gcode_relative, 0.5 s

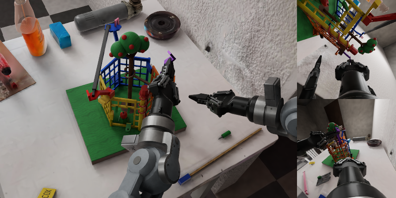R 472 -178 142, 73 54 -42, 49 -84 -23, 0. L 519 -112 266, 85 -53 7, 30 58 76, 5. Camera 66 184 845, 51 -28 -81, -38 -92 8

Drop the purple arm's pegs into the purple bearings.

T2 G91 G1 X-10.6 Y-19.3 Z-7.6 A17.8 B-9.1 C-0.3 S0.0
